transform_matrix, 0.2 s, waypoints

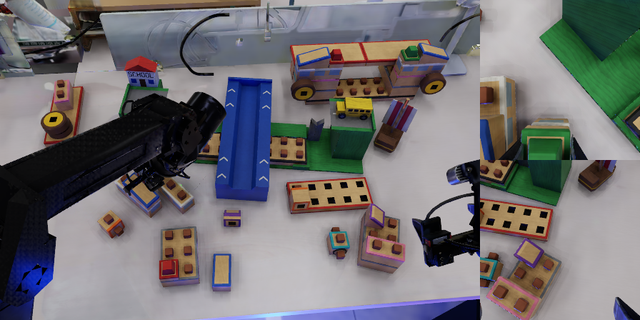R 258 -313 177, 68 17 -71, 25 -97 0, 85. L 420 138 60, 37 35 -86, 69 -72 0, 31. Camera -2 0 710, 56 -2 -83, -2 -100 1
right matrix: 0.691 0.251 0.678 0.258 0.181 -0.968 0.174 -0.313 0.700 0.002 -0.714 0.177; gripper: 0.085
left matrix: 0.620 0.694 0.366 0.420 0.597 -0.720 0.354 0.138 0.509 -0.001 -0.861 0.060; gripper: 0.031

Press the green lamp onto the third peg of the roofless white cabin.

right matrix: 0.691 0.251 0.678 0.258 0.180 -0.968 0.174 -0.313 0.700 0.002 -0.714 0.177; gripper: 0.087
left matrix: 0.623 0.690 0.369 0.420 0.594 -0.724 0.351 0.138 0.509 0.000 -0.861 0.058; gripper: 0.000
